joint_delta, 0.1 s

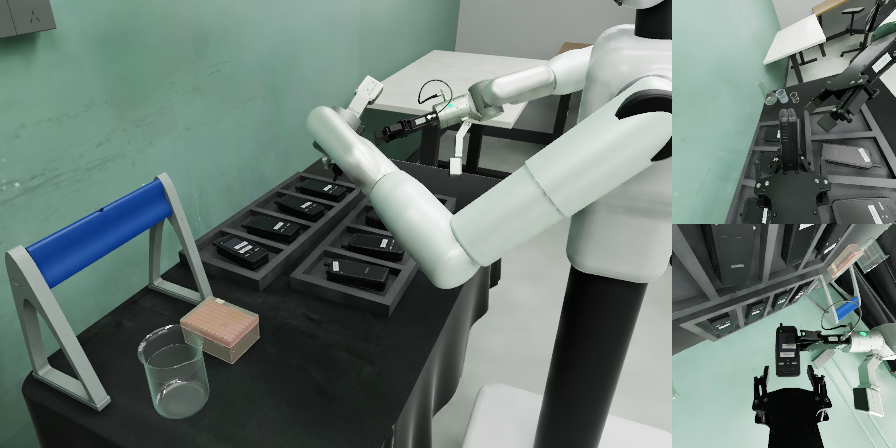R joints 52 70 -72 -119 -74 2 17, 496 -121 230, 79 53 -31, -33 79 52, 70. L joints -47 14 40 -76 5 18 -56, 554 -56 195, 33 -78 -52, -92 -16 -34, 27. Camera 46 928 650, 41 -76 -50, -88 -47 0

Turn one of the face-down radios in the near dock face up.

R512432497563489489506501 L500500500500500500500487
